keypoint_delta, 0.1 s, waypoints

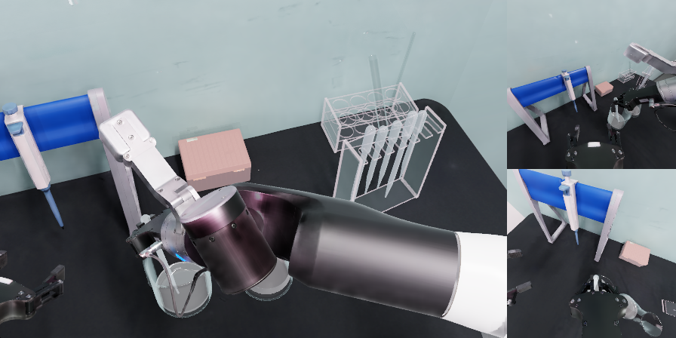R -137 615 382, -46 72 52, 75 0 66, 10. L -265 576 296, 22 51 83, 97 0 -26, 68. Camera 799, 0 79 61, 100 0 0

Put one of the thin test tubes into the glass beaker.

R502510498502497505495497499 L500500500504501499495501501
